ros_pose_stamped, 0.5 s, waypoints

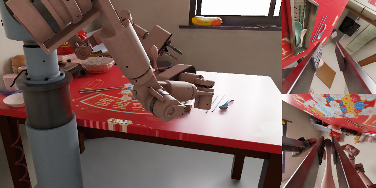R 505 61 141, 1 99 -16, -95 -4 -30, 15. L 642 103 197, 44 -81 -40, 65 -2 76, 29. Camera -105 -867 493, 45 81 -38, 87 -49 0
right_pose: {position: {x: 0.5050, y: 0.0612, z: 0.1407}, orientation: {x: -0.613, y: 0.453, z: 0.378, w: 0.526}}
right_gripper: {position: 0.0153}
left_pose: {position: {x: 0.6424, y: 0.1027, z: 0.1969}, orientation: {x: 0.713, y: 0.437, z: -0.028, w: 0.548}}
left_gripper: {position: 0.0295}

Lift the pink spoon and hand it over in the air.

right_pose: {position: {x: 0.5346, y: 0.0219, z: 0.1470}, orientation: {x: -0.536, y: 0.485, z: 0.392, w: 0.570}}
right_gripper: {position: 0.0000}
left_pose: {position: {x: 0.6426, y: 0.1028, z: 0.1972}, orientation: {x: 0.713, y: 0.437, z: -0.028, w: 0.548}}
left_gripper: {position: 0.0303}
